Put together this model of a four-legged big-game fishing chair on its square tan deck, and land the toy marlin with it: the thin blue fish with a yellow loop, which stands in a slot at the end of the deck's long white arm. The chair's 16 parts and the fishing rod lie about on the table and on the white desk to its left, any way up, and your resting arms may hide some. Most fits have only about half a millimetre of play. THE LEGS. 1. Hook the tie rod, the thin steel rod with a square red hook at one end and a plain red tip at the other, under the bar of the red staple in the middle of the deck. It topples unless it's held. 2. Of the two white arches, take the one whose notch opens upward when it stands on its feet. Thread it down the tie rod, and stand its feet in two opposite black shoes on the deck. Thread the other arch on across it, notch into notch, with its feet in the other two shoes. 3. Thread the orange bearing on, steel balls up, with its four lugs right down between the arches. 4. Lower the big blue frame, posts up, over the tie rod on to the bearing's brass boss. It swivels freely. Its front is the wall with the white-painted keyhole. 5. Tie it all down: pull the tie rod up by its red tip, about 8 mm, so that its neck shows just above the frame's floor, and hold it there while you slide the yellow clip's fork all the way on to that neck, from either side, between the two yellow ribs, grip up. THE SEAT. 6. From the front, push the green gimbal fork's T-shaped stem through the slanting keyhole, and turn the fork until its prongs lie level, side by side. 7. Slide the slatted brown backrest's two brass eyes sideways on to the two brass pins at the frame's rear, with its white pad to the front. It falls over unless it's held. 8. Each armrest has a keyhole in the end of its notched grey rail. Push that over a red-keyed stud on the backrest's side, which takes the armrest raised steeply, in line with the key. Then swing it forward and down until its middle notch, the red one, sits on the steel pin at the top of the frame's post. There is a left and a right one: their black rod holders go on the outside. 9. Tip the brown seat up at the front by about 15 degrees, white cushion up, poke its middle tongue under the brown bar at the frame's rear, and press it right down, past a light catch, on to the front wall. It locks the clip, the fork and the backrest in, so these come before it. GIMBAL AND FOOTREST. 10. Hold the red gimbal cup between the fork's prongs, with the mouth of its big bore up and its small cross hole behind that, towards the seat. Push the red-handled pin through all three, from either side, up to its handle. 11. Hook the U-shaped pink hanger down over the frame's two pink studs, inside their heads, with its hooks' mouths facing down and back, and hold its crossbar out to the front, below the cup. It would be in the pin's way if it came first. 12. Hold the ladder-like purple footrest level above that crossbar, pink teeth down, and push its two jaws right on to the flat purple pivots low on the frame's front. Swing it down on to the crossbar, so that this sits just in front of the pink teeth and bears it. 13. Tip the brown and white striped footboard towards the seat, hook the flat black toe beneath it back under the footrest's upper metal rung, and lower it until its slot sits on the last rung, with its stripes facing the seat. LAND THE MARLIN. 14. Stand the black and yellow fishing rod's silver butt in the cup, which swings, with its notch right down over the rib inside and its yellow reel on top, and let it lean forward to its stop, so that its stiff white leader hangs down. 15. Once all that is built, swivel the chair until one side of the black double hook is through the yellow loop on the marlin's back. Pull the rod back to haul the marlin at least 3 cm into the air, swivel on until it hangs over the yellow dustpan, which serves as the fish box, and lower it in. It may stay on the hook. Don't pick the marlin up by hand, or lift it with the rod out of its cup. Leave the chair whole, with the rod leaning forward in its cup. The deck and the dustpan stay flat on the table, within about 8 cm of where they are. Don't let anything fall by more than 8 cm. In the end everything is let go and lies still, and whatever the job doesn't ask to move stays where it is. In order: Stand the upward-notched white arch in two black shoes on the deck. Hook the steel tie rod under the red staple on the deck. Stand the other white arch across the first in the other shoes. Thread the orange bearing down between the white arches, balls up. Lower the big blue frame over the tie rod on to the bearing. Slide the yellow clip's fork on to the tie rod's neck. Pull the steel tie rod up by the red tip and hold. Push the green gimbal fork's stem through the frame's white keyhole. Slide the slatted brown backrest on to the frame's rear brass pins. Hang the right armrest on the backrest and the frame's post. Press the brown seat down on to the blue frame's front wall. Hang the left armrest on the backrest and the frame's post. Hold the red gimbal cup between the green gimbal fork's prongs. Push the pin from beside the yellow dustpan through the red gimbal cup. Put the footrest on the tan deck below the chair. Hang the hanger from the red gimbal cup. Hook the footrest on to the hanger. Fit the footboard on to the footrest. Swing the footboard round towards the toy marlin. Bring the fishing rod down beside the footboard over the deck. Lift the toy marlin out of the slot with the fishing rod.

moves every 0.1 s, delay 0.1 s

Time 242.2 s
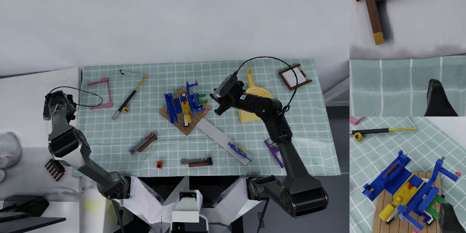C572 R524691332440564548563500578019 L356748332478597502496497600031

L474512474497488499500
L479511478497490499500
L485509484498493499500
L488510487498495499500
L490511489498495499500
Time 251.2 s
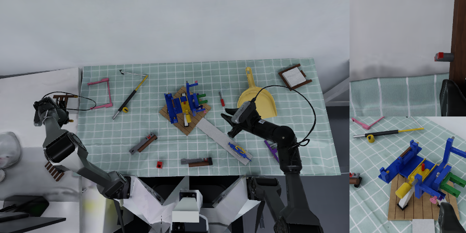C572 R535699313432550554565505576019 L354745327481598505510497599009

R507514471514506512500 L535490531503524499491
R505511477514506510500 L537490531503525499491
R503508485512505508500 L538490530504525499491
R502507488511505507500 L538490529504525499491
R494505483508501505500 L539490528504525500491
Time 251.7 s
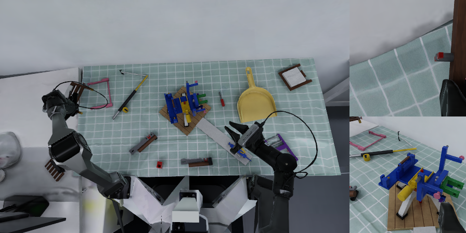C572 R537703304433529568571499570019 L368741339486598515542492590009

R487503475507497504500 L540490527505525500491
R480504467504493504513 L537491524505522500491
R477507462502492505513 L534492522505520500491
R478508462500492505508 L529494519504517501491
R478512461495492505500 L530493518504517501491
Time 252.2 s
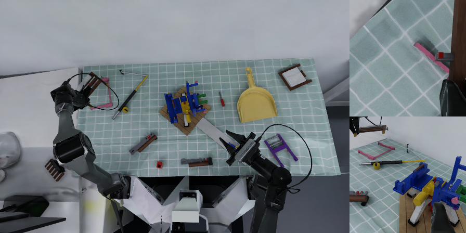C572 R530704292428520566567495574031 L382737346493597523567488574009

R485511473494495503500 L521495514504512501491
R492510485494497502500 L513497510503507500491
R497508494496498502500 L505498506503503500491
R498507497497499501500 L503499505
R498506497497499501500 L502500505
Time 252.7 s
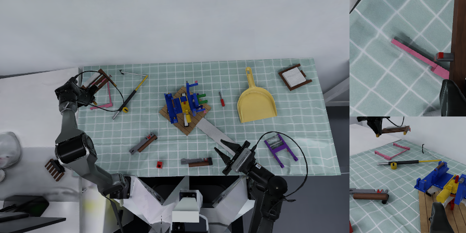C572 R527705287425520563564499577032 L386736349495597525574487566010

R499505498 L502500504
R499504498 L502501503
R500503499 L502501502
R500502500 L502502500
L502502499
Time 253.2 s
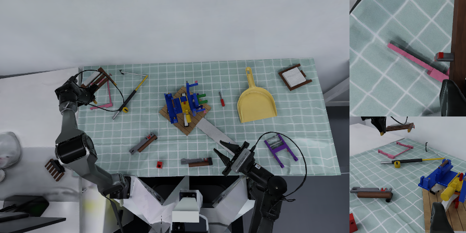C572 R527706286424521562563501577032 L387736350495596527574485566010

L501502499
hold
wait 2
R498502490495498501500 L511498504501506500491
R496504481490496503500 L522495509502512501491
R496505475487496504500 L530492512503517501491
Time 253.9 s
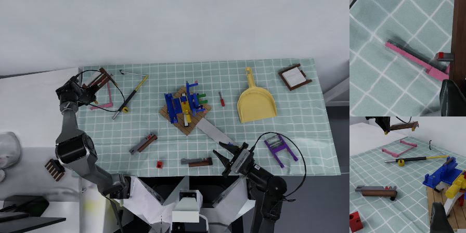C572 R525708282421524557559507580032 L390736351496596528577485562010

R498503477487498505500 L533491513504518501491
R501496485485501505500 L536489513505520501491
R502492490482503505500 L538488514506521501491
R503486497481505505500 L541488513506523502491
R504483503481506505500 L542488512506523502491
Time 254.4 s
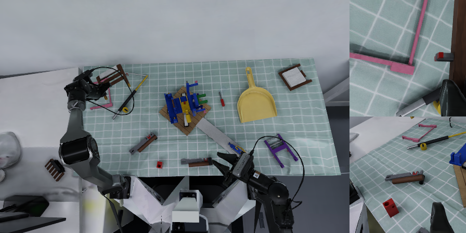C572 R525709275419531550559530575032 L405732356504594534592483536010

R503481508480507506500 L542487510507523502491
R503481513480508506500 L542487509507523501491
R503479520481510506500 L543486508508523501491
R503478524481510506500 L544487506508523501491
R502479527483509507500 L544486504508522501491
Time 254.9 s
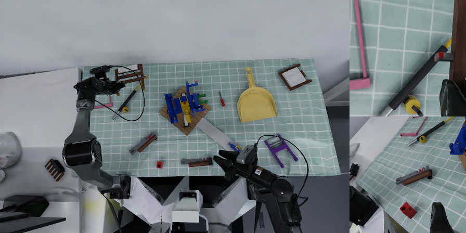C572 R525702279421539548561555557032 L423727359515591540598483502010

R501481528483509507500 L544486503508522501491
R500483525486507507500 L544486501508522502491
R499483523488506506500 L544486500509522502491
R500488518494504503500 L529490500506515501491
R500491512498503502500 L529490498506515500491
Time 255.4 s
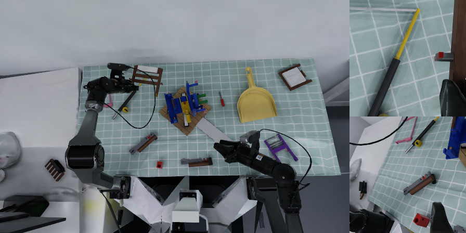C572 R526698287423543546561570537032 L440722359526586543594486470010

R501494507 L532489497507516500491
R501495505 L526491498506513500491
R500495505 L530489497507514501491
R500495504 L533488495508516501491
R501496505 L526491496506512500491
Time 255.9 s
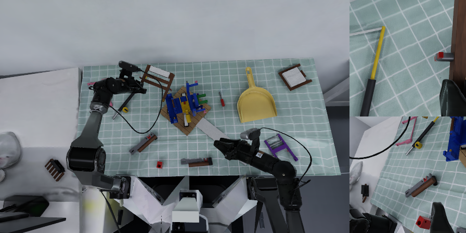C572 R526697288423543547561570537032 L452719358534583544586491450010

R500497503 L529490494507514500491
L533488493507516500491
L526490494506513500491
L529488492507514500491
L532486491508515500491
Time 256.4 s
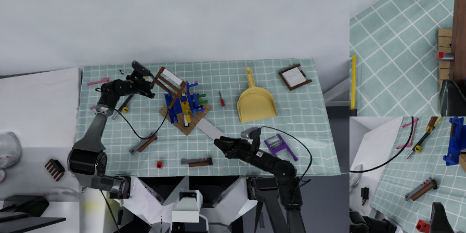C572 R526696289423542548561570537032 L463715355543579543574496433010

L526489492507512500491
L529488490508514500491
L531486488509515500491
L525489490507512500491
L527488488507513499491
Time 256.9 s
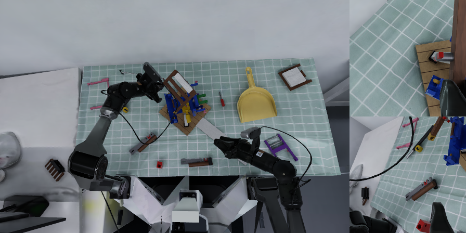C572 R526696289423542548561570537032 L475711351551575542558506419010

L530487486508515499491
L525490488507512499491
L527488486508513499491
L530487483509514499491
L524489487507512499491
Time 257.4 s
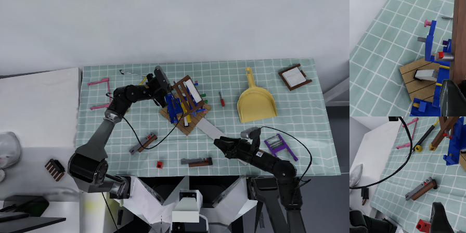C572 R526696289423542548561570537032 L486706345559570540542515410010

L526488484508513499491
L528486481509514499491
L523488484507511499491
L524487482508513498491
L524487481509513498491
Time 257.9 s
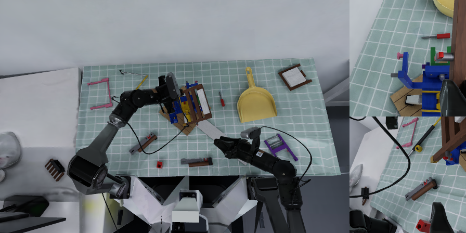C572 R526696289423542548561570537032 L496702338567565536525526407010

L522488483508511498491
L520489483507510498491
L516490486505509498491
L515491486505508498491
L513492488504507498491
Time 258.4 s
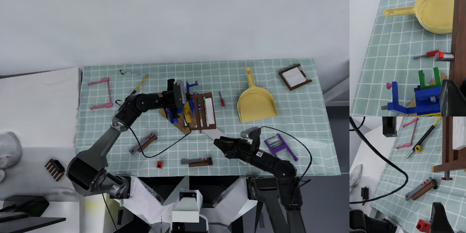C572 R526696289423542548561570537032 L503699332573561532511536407010

L510494491503505499491
L508495493502504499491
L507495494502503499491
L507494493502503498491
L507494493502503498491
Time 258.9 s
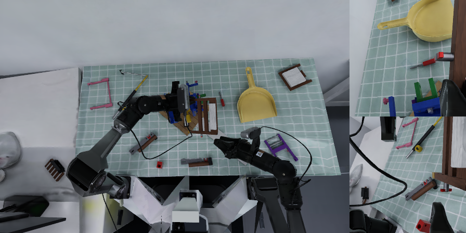C572 R526696289423542548561570537032 L507697329576558529504541409010

L507494493502503498491
L506496494
L504497496
L502498498
L501498499
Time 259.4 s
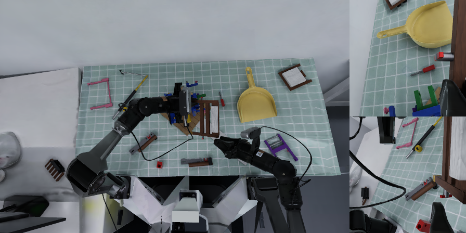C572 R526696289423542548561570537032 L508696327577557529502543410010

L501498499
L501498499
L501499499
hold
hold
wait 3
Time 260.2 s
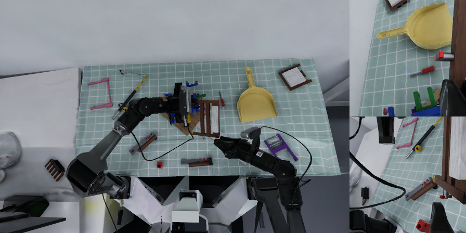C572 R526696289423542548561570537032 L509695327577557529502543410010

R495505506499500501500
R491509511499500502500
R489512514499500503500
R493511510
R492508507
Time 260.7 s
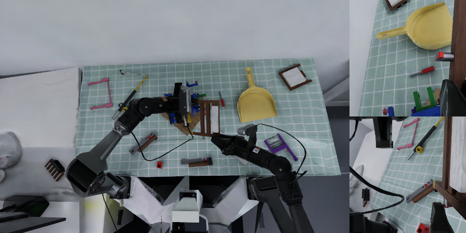C572 R523698293422541547560571537032 L509695327577557529502542410010

R492507505
R491507504
R495506503
R495506502
R494507502
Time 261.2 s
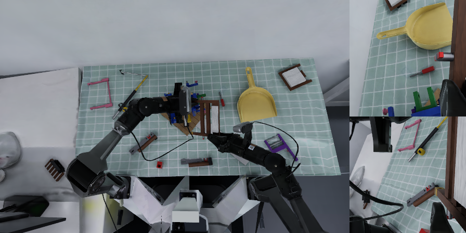C572 R521699295422540547559571537032 L509695327577557529502542410010

R493507503
R493507503
R496506502499501501468
R498505500499500501468
R500504499499500500482
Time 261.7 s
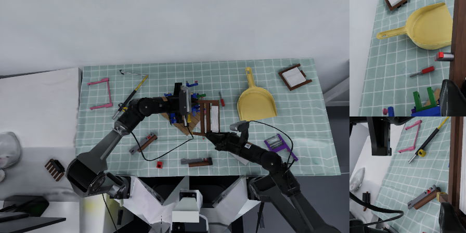C572 R518701296422540548559572537010 L508695327577556529502543410010

R500503498499500500491
R500503498499499500491
R500503498499500500491
R500503498
R499503498
R500503499
R500502499
R500502499
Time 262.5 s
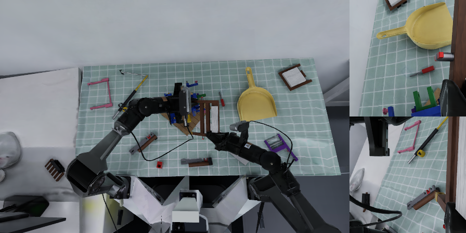C572 R518701296422540548559572537010 L508695327577557529502543410009

R500502499
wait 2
L500499500500501500514
L500499500500501500514
L500499500500500500511
R500495501
R500494502
R499494502
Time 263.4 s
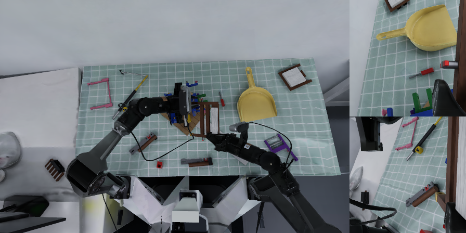C572 R518703295422541547559573535010 L509695327578556528503541409022

R499494501 L495499500
R500495502 L490496499
R500497501 L486492497
R500498501 L482490497
L481490496
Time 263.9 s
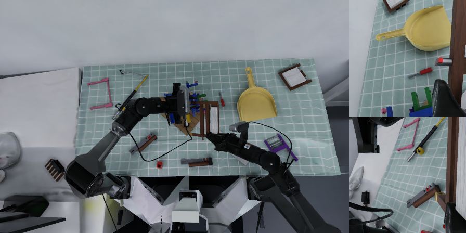C572 R518702296422541547559572536010 L506692325578556528502542409022

L480491495
R502498508501500496491 L479491495497497500500
R504497516502501492491 L478492495494495499500
R507496523504501487491 L479494497489492497500
R511498527504502483491 L480495498486490495500
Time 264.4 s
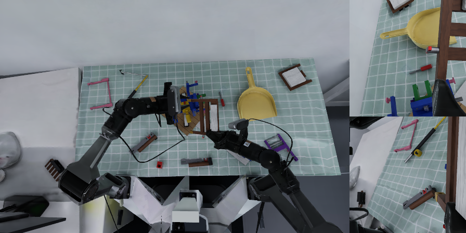C572 R519700299424545548564567539010 L499686323578555529507539408022

R515500524506501480491 L483497499483488494514
R517501521507499478491 L485497499481487492514
R518502516507498477491 L487498499480487491507
R519502513508497477491 L489498500479486491500
R518501510508496478491 L490499501479486491500
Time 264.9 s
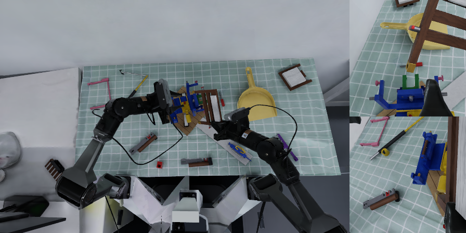C572 R525699308439560553579540546010 L494683323579554530525515405035

R517500508509495478491 L491499501479486491500
R515499507509494479491 L491498502480486491500
R514497508509493479491 L492498503480486490500
R512496509509492480491 L492498504481486490500
R511494511510491480491 L493498504481486490500
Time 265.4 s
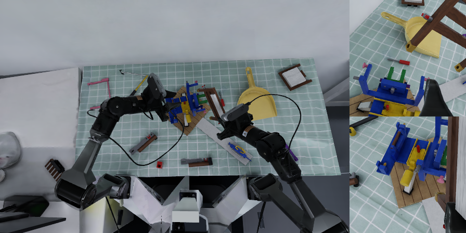C572 R531698310452568555582512556010 L491681324579553530542489410035

R508493513510490480491 L493499504481487491500
R505492514510491482491 L494500504482488492500
R503494512508493486491 L495500503486490494500
R501496511506495490491 L496500504489492495500
R501496509504495492491 L496499504492494496500
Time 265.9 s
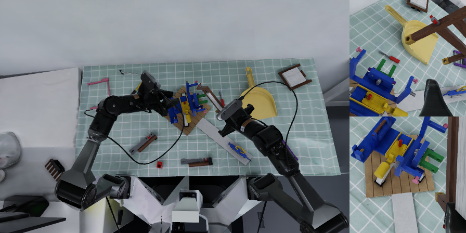C572 R533696315463573558575486565010 L489681325579552531553465423035

R500496509504496493491 L496499504493495496500
R499496509504496493491 L497498504493495496500
R500497510504496493491 L497498504493495496500
R499496509504496494491 L497499504494495496500
R499498506503498496491 L498500504496496498500
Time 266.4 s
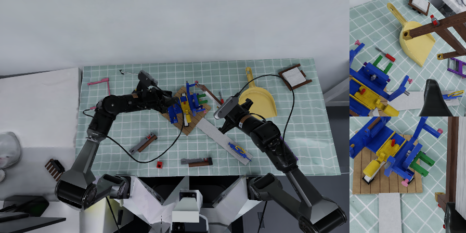C572 R533694318466573559568476569010 L488680326579552532557456430035

R500499503 L499501503497498499500
L498501503
L498501503
L498502503
L499502503
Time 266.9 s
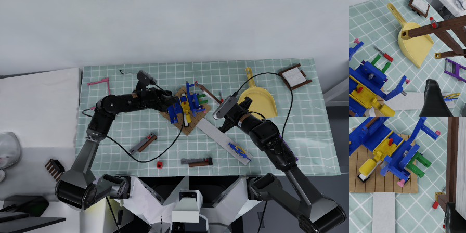C572 R533693319467573560566473570010 L488679326580551532557453433035

L499502503
L500502502
hold
hold
R496496511503496494491 L499499502495496497500
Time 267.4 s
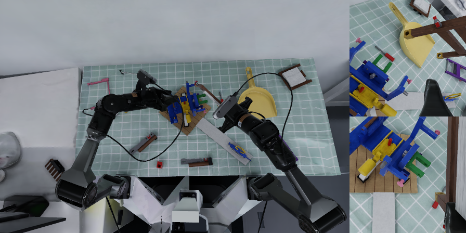C572 R533693319467573560567473569010 L488680327579552532558453433035

R493491521507491488491 L497498504489491494500
R489487531510488483491 L497497507484488491500
R487487535511486481491 L497496508482487490500
R485489537510486482491 L498496509482487491500
R484492538509487482491 L498497508483488491500
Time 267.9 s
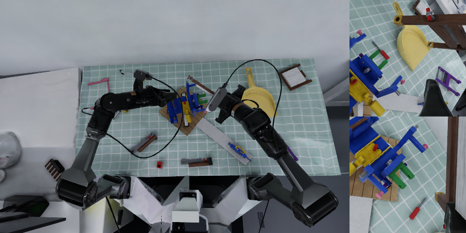C572 R529690330472572563552456573010 L487679329579551534561438450035

R487494529507490487491 L499498506487491493500
R487496529507491487491 L498499505489492494500
R485497531507490487491 L499498506488491494500
R484497531507490488491 L499498506489491494500
R482500533507490488491 L499498507488491494500
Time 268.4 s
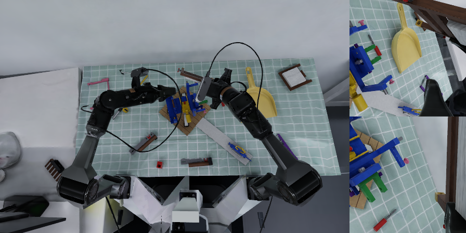C572 R522689346477572566529441575010 L486678332579550535560424474035

R481501535508490488491 L498498508489491494500
R480501537508491489491 L498498509489491494500
R480503536508491489491 L498499510487490493500
R481504535507491490491 L498499511485488492500
R488502523505493493491 L498499513483487491500
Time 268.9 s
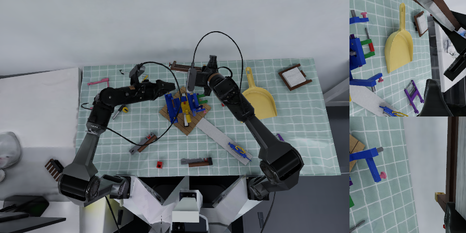C572 R515692359479570568512433573010 L486678335579550536556417493035

R494499511504496496491 L498498514483486491500
R499495503502498499491 L498499515483486491500
R501493501 L498499515483485491500
R501494501 L498500516483485491500
R501495500 L498500518484485491500
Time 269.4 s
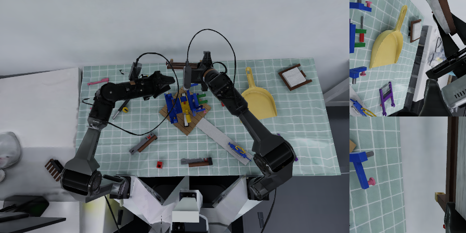C572 R512693363479569569505430571010 L486678340578550537542414528035

R500495500 L499501519484485491500
R500496499 L499502519484485491500
R500497499 L500503520484485491500
L501503520484485491500
L502504520485485492500
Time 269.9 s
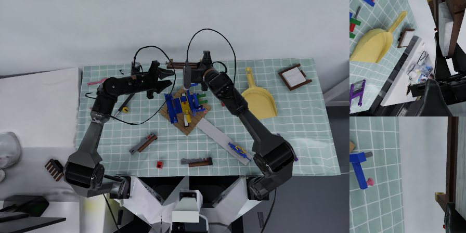C572 R512693363479569569504430571010 L486679347577550540523420556035

L503504519487487493500
L504503515491490495500
L506503511495494496500
L507503508498496498500
L508502507499497498500
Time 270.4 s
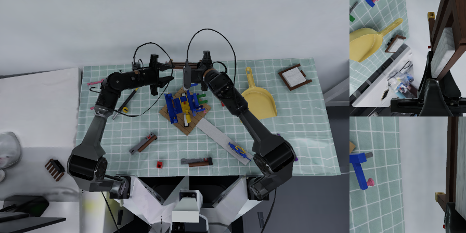C572 R512693363478569569505430571010 L487681353575551542510428569035

L508502507499497498500
L508502507499497499500
L508502507499497499500
L506501505
L503500503
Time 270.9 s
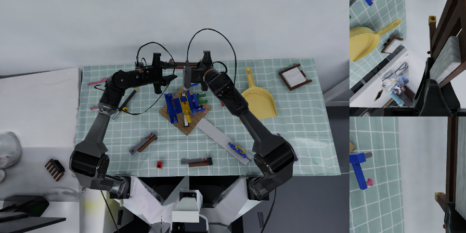C572 R512692363478569569505430571010 L490683355575551543505431572035

L502499501
L502498501
L502498501
L502498501
L501498501
L501499500
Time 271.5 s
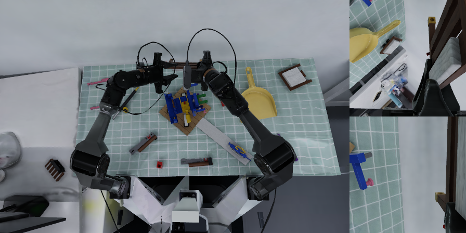C572 R512692363478569569505430571010 L490683355574551544505431572035

hold
hold
hold
hold
L506505504
L511509508
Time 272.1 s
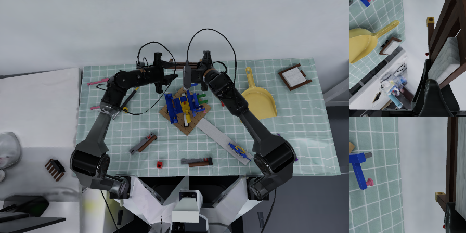C572 R512692363478569569505430571010 L490683355574551544505430571035

L514511510
L510510508
L509507507
L508506506
L508506506
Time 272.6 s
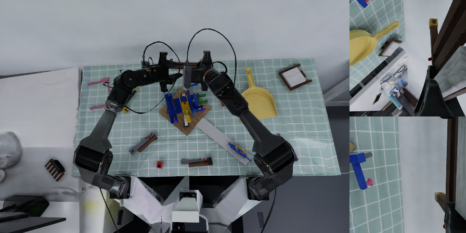C572 R512692363478569569505430571010 L495686358574551544505430571035

L506505505
L505505505
L506505505
L507505505
L507506505
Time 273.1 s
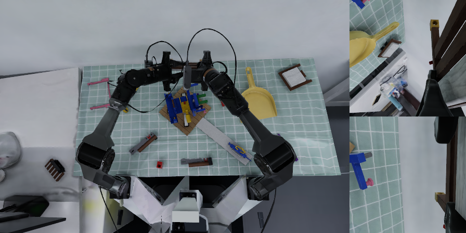C572 R512692363478569569505430571010 L498688359574551544506430571035

L505504504500500500464
L502503503500500500464
L501502502500500500479
L500501502500500500485
L500501502500500500485
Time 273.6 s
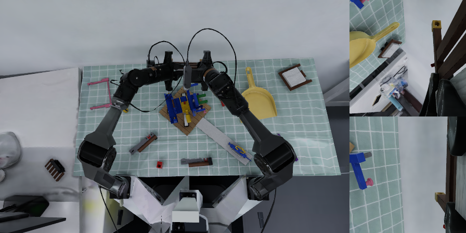C572 R512692363478568570505430571010 L499689360574551544506430571015

L501501502500500500485
hold
hold
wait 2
R499501499500500500514
R499501500500500500514
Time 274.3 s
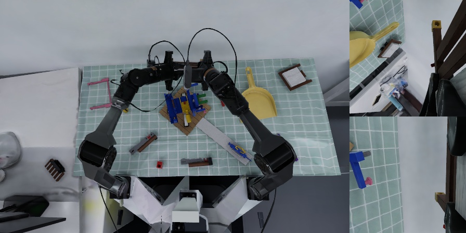C572 R512692364479568570505430571011 L499689360574551544506430571015

R500501500500500500511
R500502500 L499498499
R499502500 L499497499
R500502500 L499497499
R501498496 L499497499
R503493492 L499497499
R505490488 L499497499
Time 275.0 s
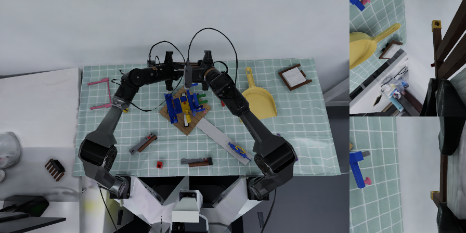C572 R513691363478568570506429570022 L499690361574551544506430572015

R506489485 L499498499
R507489483
R507490483
R507492479496501501500
R507494476495502504500
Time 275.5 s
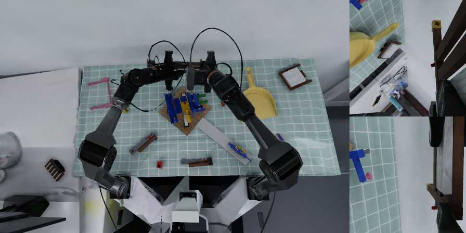C572 R515684357477567571506428569022 L499689361574551544506430571015

R507498471492505510500
R506503468490506515500
R506507467488507517500
R505509468487508519500
R504508471488509520500
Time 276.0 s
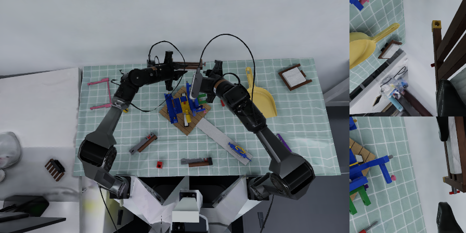C572 R516683344469569565525440576022 L499689360574551544506430571015

R505508473488509520500
R505508474488510520500
R505508475488510519500
R505509476488510519500
R505509477488510519500
